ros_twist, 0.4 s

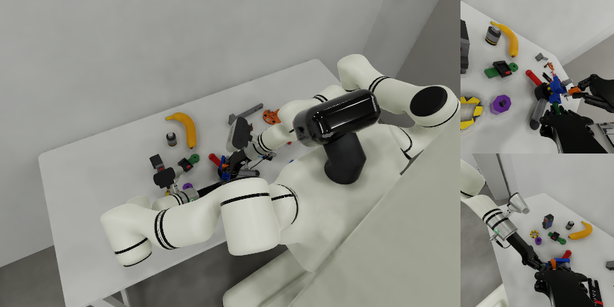R 306 90 136, 36 42 -83, 78 -63 2, 11. L 286 121 79, 20 -82 -53, -42 -56 71, 17. Camera -176 348 1035, 48 -27 -83, -49 -87 0

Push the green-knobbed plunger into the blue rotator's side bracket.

right_twist: {linear: {x: -0.001, y: 0.001, z: -0.015}, angular: {x: 0.00, y: 0.02, z: 0.00}}
right_gripper: {position: 0.000}
left_twist: {linear: {x: 0.000, y: 0.000, z: 0.000}, angular: {x: 0.00, y: 0.00, z: 0.00}}
left_gripper: {position: 0.000}
